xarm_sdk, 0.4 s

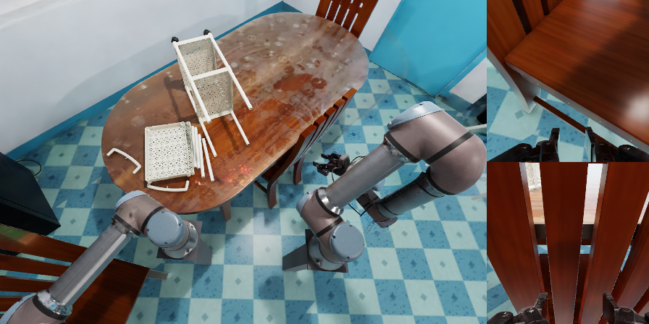R 455 -326 -40, 59 63 -50, 73 -68 -1, 64. L -533 855 -315, 45 12 -88, 26 -96 0, 31. Camera -146 44 1021, 46 2 -89, 7 -100 2
right.set_servo_cartesian([455.0, -325.6, -40.3, -179.2, -59.7, 46.3])
right.set_gripper_position(621)
left.set_servo_cartesian([-533.2, 855.0, -315.4, 179.8, -28.0, 15.3])
left.set_gripper_position(305)

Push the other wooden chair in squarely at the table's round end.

right.set_servo_cartesian([455.1, -325.5, -40.3, -179.2, -59.7, 46.4])
right.set_gripper_position(613)
left.set_servo_cartesian([-527.4, 856.4, -351.4, 179.8, -28.0, 15.3])
left.set_gripper_position(2)
